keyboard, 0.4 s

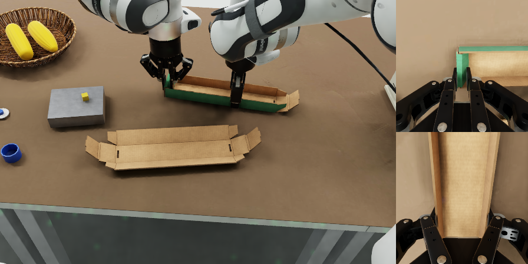R 130 714 761, 1 100 0, -14 0 -99, 65. L -49 695 779, 4 100 0, 99 -4 -16, 18. Camera 721, 3 75 66, 100 -4 0

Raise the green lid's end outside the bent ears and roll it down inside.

R> d2 f1 w1 x1 L> a1 r1 x9
